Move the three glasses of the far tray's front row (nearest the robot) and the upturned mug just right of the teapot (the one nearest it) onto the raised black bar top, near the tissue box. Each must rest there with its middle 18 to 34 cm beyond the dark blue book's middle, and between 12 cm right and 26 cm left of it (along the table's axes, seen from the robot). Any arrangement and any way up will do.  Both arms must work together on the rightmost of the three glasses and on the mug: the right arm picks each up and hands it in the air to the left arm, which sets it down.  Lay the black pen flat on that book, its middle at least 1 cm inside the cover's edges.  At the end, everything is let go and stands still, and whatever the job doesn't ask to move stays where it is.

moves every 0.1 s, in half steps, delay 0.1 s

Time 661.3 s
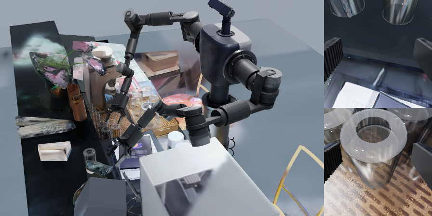C534 R425824671469564430409500541064e459714791 L440790558437564457445502583074e531702530

R498498499500500500470
R498500499500500500483
R500500500500500500484
R500500500500500500484
R500492500e501496503
R499474502500502500490e500480506
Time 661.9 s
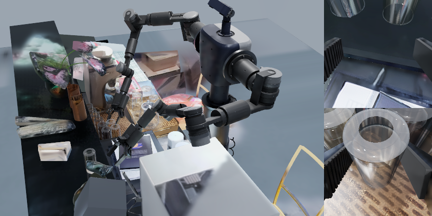C534 R425824671469565430409500541051e459712791 L440790558437564457445502583074e531702530

R500450506502504501490e500458511
R502428511504502500490e502438518
R509414516507500498490e506424524
R517412523507502498490e512420526
R530410528508500496490e519418530
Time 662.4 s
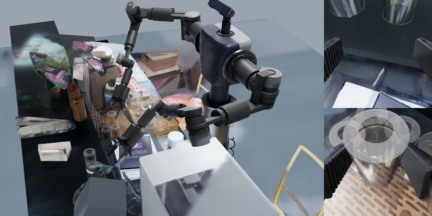C534 R428807674469568434410500543051e460699795 L440790558437564457445502583074e531702530

R542416530510498495490e522420532
R545426529508500495490e524430528
R544438525506496496490e525442526
R537454520506496496490e522456521
R520472514e512474513
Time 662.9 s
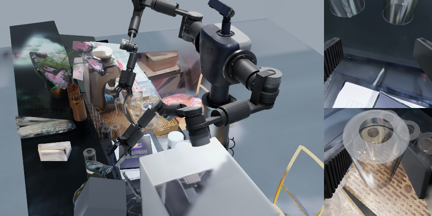C534 R440790681475575439409502540051e465683801 L440790558437564457445502583074e531702530

R509486505e506488507
R502496501
R498500499
hold
hold
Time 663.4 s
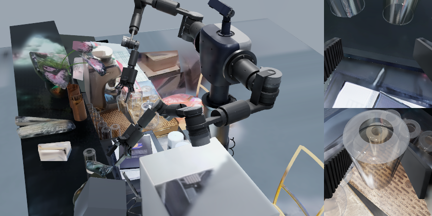C534 R441789682475575439408502540051e465681801 L440790558437564457445502583074e531702530

R491496490e496500492
R464488463499498508490e483504470
R433474422498494516490e469512444
R411458378496492522490e457522414
R402442338494494523490e451534388
R409430307490494522490e453546368
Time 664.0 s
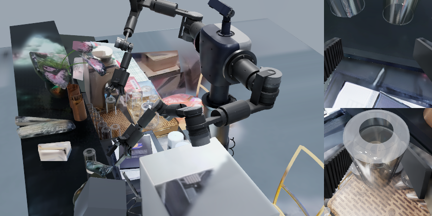C534 R422780659466570437408488537051e459686785 L440790558437564457445502583074e531702530

R424422284485496518490e461556351
R443426283485500512490e474564344
R465432283483502505490e488574336
R490448296482506496490e506576338
R508472322483508487490e522574348
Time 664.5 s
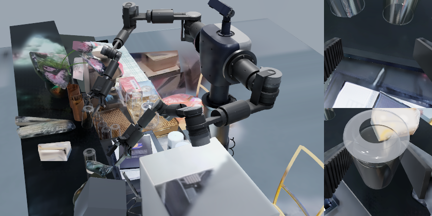C534 R405761607458557429410484541051e454701749 L440790558437564457445502583074e531702530

R524492347487508483490e533570363
R530514377490508479490e540562380
R540524404493506478490e540548402
R537528435496506482490e534536430
R526518458498502489490e522522457
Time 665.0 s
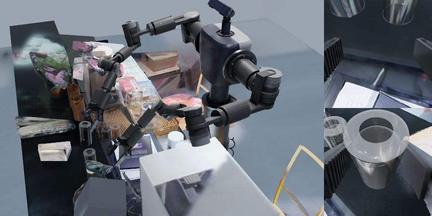C534 R411763579461558428412501548051e461714722 L440790558437564457445502583074e531702530

R513510481e511508481
R504504495
hold
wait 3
R497518497503504499490e508500484
R490558486510512497490e527500450
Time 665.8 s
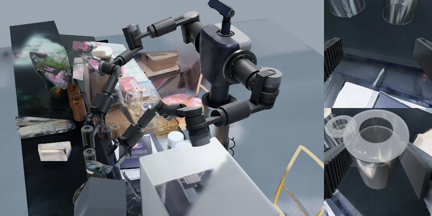C534 R412766576462559429413504549051e464716715 L440790558437564457445502583074e531702530

R491584478513516499490e544502427
R498568482511512500490e539502440
R507530488504504500490e519500471
R504506495
hold
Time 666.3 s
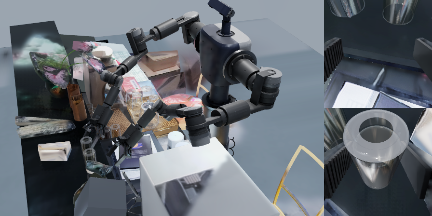C534 R410779573457564437418501557051e470716706 L440790558437564457445502583074e531702530

hold
hold
R500498500500500500525
R500498500500500500525
R500498500500500500522
R500500500500500500507
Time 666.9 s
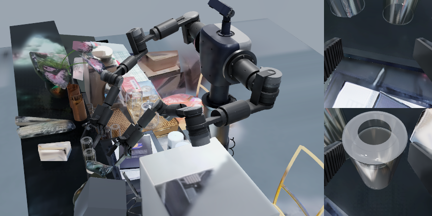C534 R410778573457564437418501557072e470716706 L440790558437564457445502583074e531702530

hold
hold
R499492502499500502500e495496507
R498478510498496506500e483486524
R504466523498492510500e466472545
R508470543500490513500e456460567
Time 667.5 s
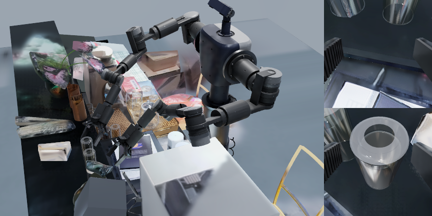C534 R412775575457562435416499555073e466713711 L440790558437564457445502583074e531702530

R521486563502486511500e453452583
R529512589507486505500e454446592
R535536607511488500500e462446592
R535548613511492498500e471450585
R531548601510496495500e481460570
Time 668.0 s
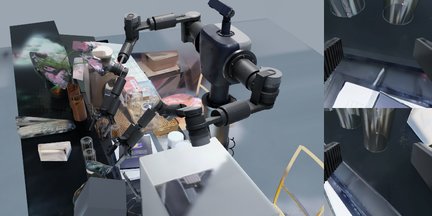C534 R422779596463564433411495545073e457702729 L440790558437564457445502583074e531702530

R518530566508498496500e489474543
R504512529e495488519
R500502506
hold
hold
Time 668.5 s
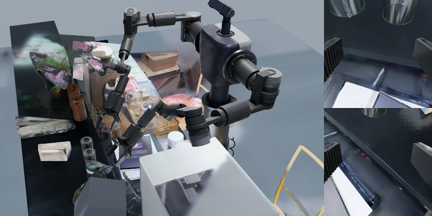C534 R425783605465567435410495544073e455697738 L440790558437564457445502583074e531702530

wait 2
R497504514e498494512
R493520555503498503500e493480536
R493544611507496505500e490462569
R500564662510494502500e492448597
R515576702514496497500e497442612
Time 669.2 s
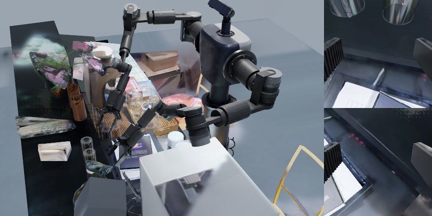C534 R425792624466569436409493541073e454691749 L440790558437564457445502583074e531702530

R534580719515498488500e507442615
R554572707513500483500e513448605
R555556674511504483500e516458585
R543532609507502488500e512474554
R515512546e506490524
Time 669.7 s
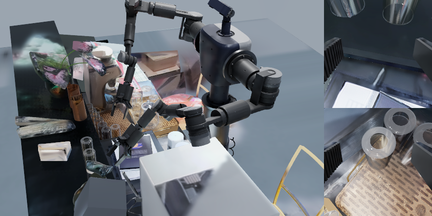C534 R438808670476579444409501541073e455680770 L440790558437564457445502583074e531702530

R500502511
hold
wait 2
R490520486e493520485
R470564453e481560446
R467600426e475592416
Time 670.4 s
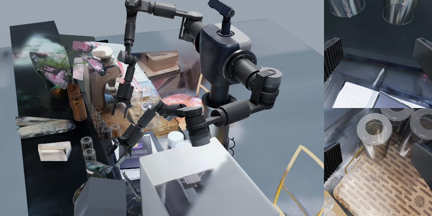C534 R434813667475579443409501541073e455683770 L440790558437564457445502583074e531702530

R486590435e484582428
R502544471e493540466
R505514491
hold
hold
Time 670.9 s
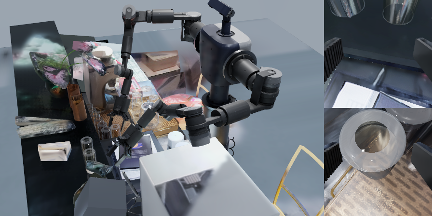C534 R432824659476579444409501541073e452694760 L440790558437564457445502583074e531702530

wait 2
R500498500500500500461
R500498500500500500461
R500498500500500500469
R502500501500500500483
R500500500500500500484
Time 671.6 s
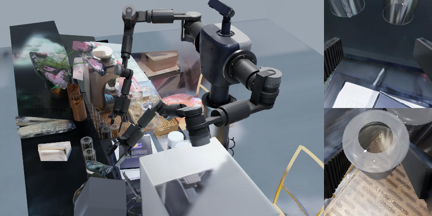C534 R432824659476579444409501541051e452692760 L440790558437564457445502583074e531702530

R500500500500500500483
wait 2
R503476497500502500490e502486507
R516420487501508498490e506452517
R535362481500512496490e515416529
R559332483500508496490e525396537
R567346497501504496490e529404536
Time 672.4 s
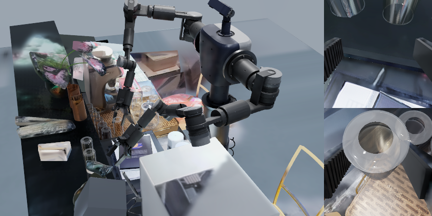C534 R440802657475581447412504547051e454683764 L440790558437564457445502583074e531702530

R551394502503500499490e522434527
R519452501e510472512
R501488498
hold
hold
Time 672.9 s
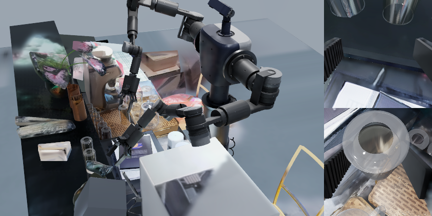C534 R447788657476581447412504547051e458672766 L440790558437564457445502583074e531702530

hold
R493496491e499504497
R471484464498500506490e495510483
R441468429493502512490e492518463
R423452397492504516490e489526443
R414440375492506516490e489534426
R413432359491506514490e491542416
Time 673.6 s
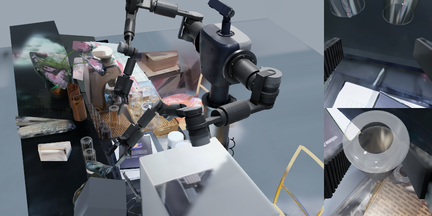C534 R430778637465576445413496549051e456677757 L440790558437564457445502583074e531702530

R415430360490510511490e495548409
R420436369490514505490e500552406
R438448384492512499490e507552407
R446464403493516495490e513550411
R463482420495516490490e518550417
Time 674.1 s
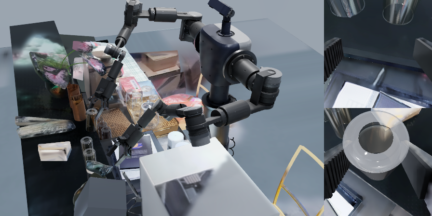C534 R409763607455570445420496560051e457689735 L440790558437564457445502583074e531702530

R480500439497512486490e517544430
R489510455497512486490e519536441
R496514471499508487490e517528455
R502512484501504492490e510516472
R501506492e505508487
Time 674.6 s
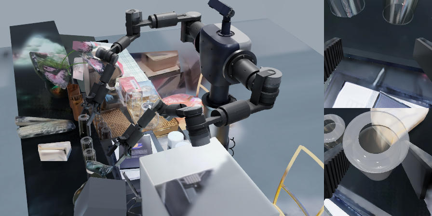C534 R405764597458574448425504566051e460697721 L440790558437564457445502583074e531702530

R501502496
hold
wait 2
R494512493502502501490e506512485
R486546480506506500490e525538450
R494582476512508496490e540558425
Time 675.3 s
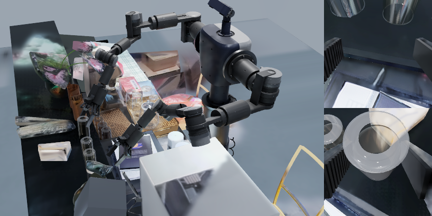C534 R402768596455575451427502568051e462700717 L440790558437564457445502583074e531702530

R510580484512506491490e538548437
R515544488505502493490e521524467
R507512494
hold
hold
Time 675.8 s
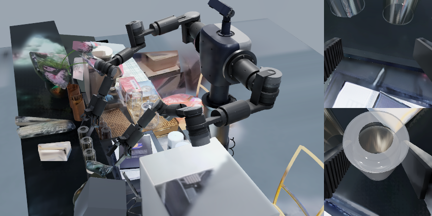C534 R403778594457579456429501570051e467708708 L440790558437564457445502583074e531702530

hold
R500498500500500500525
R500498500500500500525
R500500500500500500522
R500500500500500500507
hold
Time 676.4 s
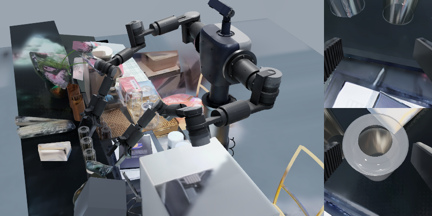C534 R403778594457579456429501570073e467707709 L440790558437564457445502583074e531702530

hold
R507500505501502498500e496498505
R524500517499504491500e489496519
R547502534501508481500e477492539
R565508562503512474500e470488553
R585514582505512468500e464486568
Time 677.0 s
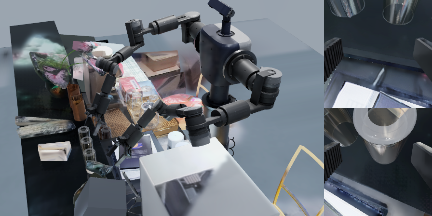C534 R414779600466584458434510574073e464706715 L440790558437564457445502583074e531702530

R598520611512514466500e462484580
R607524633518516468500e465482583
R611524645522514470500e469482584
R604522651523512472500e475484580
R589516639523512477500e481486570
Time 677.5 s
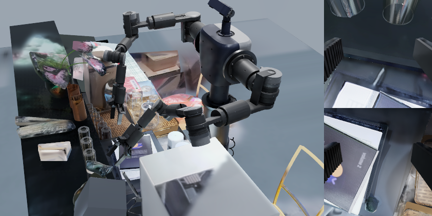C534 R444785633490597477449515585073e456702732 L440790558437564457445502583074e531702530

R568512617521510484500e489488553
R540506570512506491500e494492534
R513502528e496496516
R502500507
hold
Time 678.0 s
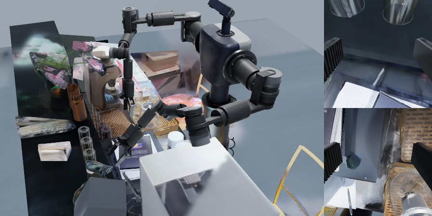C534 R454787649497599487454511588073e454701741 L440790558437564457445502583074e531702530

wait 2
R520512499502496501500e501508492
R571542498506490500500e505528476
R634572496508482501500e510552455
R691588498508474501500e518572439
R723584503504468500500e528582429
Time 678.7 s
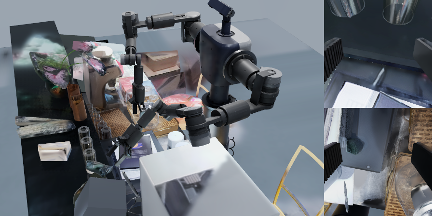C534 R477799650496600491446505584073e456709734 L440790558437564457445502583074e531702530

R731568508497466497500e534586431
R715544513491470495500e537578441
R671522516489476494500e534562453
R611510511493484495500e524540468
R547504505499494497500e512516485
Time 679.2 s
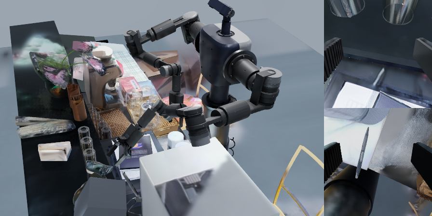C534 R523809653501599485429511570073e463725721 L440790558437564457445502583074e531702530

R513500500
hold
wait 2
R517544495503512497500e514528490
R556642487510536491500e548586469
R594712494515548488500e580626455
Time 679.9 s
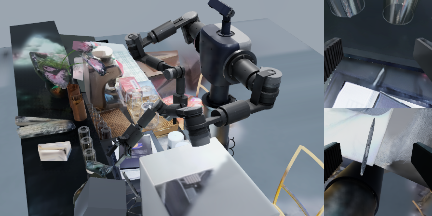C534 R528822650502599487440511579073e468732718 L440790558437564457445502583074e531702530

R591678508514534492500e576604462
R552580509506512496500e540548483
R516516502
hold
hold
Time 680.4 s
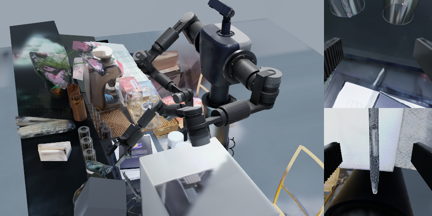C534 R540844651504600493453508588073e478747712 L440790558437564457445502583074e531702530

hold
R500500500500500500460
R500500500500500500460
R500500500500500500460
R500500500502500501460
R500500500500500500474
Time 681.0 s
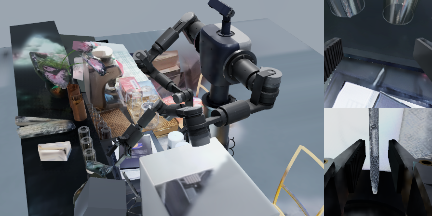C534 R539844652504600493453508588011e478747712 L440790558437564457445502583074e531702530

R500500500500500500489
R502500501500500500491
R500500500500500500491
R499500502500500500491
hold
R500498500
hold
Re504512506
Re504512506
hold
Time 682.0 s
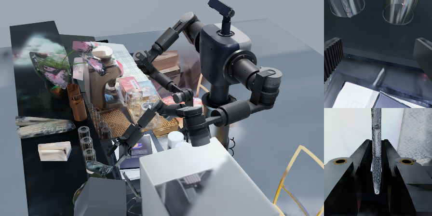C534 R539844651504600493453508588010e477747713 L440790558437564457445502583074e531702530

hold
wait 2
R490482505504504500491e492494504
R461436520512512496491e472468511
R432378535517518494491e451438524
R411330544517520494491e438416535
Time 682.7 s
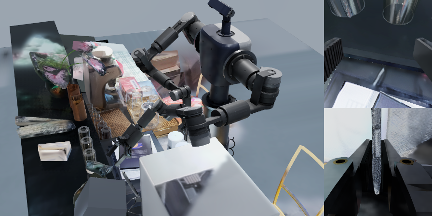C534 R534831657507600502459501591010e474742715 L440790558437564457445502583074e531702530

R414314547515516495491e439408537
R428332546511510498491e452416531
R453388530504504500491e471442521
R478456507e488474510
R494492500
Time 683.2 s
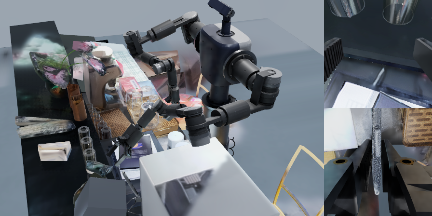C534 R520797666511599510466494594010e463726721 L440790558437564457445502583074e531702530

hold
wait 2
R491498478496506500491e501500496
R466494419486520503491e506504489
R430488353475536504491e511506481
R397478315467546503491e514508473
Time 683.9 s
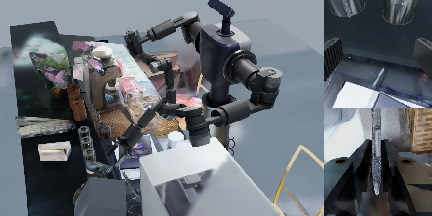C534 R511796650509600498480503598010e464726720 L440790558437564457445502583074e531702530

R363472309467554503491e517510472
R346472335471556504491e517510470
R349478372475550504491e517508472
R378488415483538500491e514506480
R426496458492524499491e510504484
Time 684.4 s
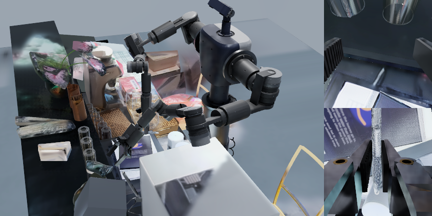C534 R474790611498596472524528593010e467728714 L440790558437564457445502583074e531702530

R473500486498510499491e505502493
R497500497
hold
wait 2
R495528490503500503491e514510484
R488582474511502506491e540528455
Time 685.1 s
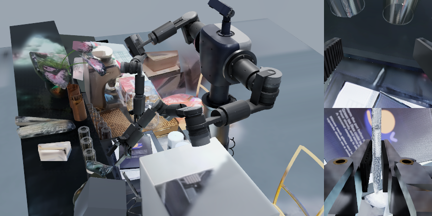C534 R469792608496596471528529592010e470729711 L440790558437564457445502583074e531702530

R494594475513504505491e546532449
R509550488506502500491e527518472
R510512497
hold
hold
